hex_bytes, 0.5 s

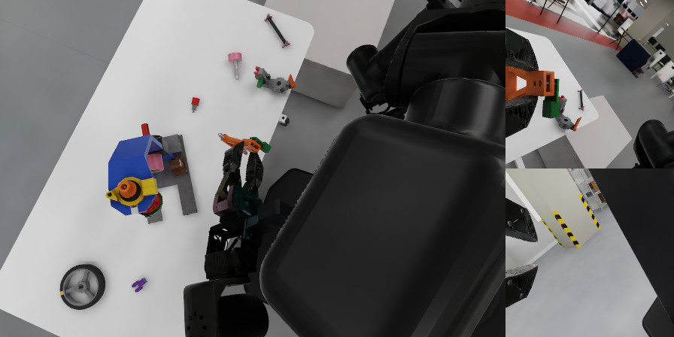R 473 862 152, 57 42 -71, 20 77 61, 30. L -13 662 162, 11 41 91, 69 62 -36, 30. Camera 958, 0 98 18, 100 0 0

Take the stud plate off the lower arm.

93B5568EAA5C8D7850AE4800800800800800800FFF
